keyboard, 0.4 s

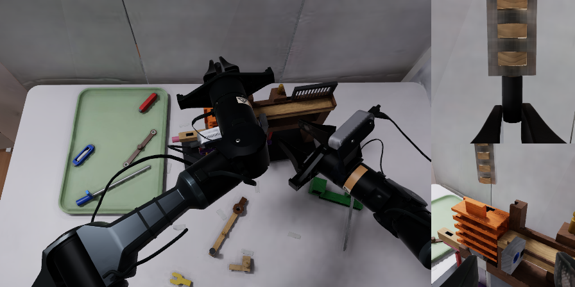R 149 592 287, -65 24 72, 74 -4 68, 51. L 4 513 386, -17 35 92, -96 15 -23, 12. Camera 864, 0 91 41, 100 0 0

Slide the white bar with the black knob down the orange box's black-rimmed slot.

L> d12 f23 s7 i1 e3 j5 x12
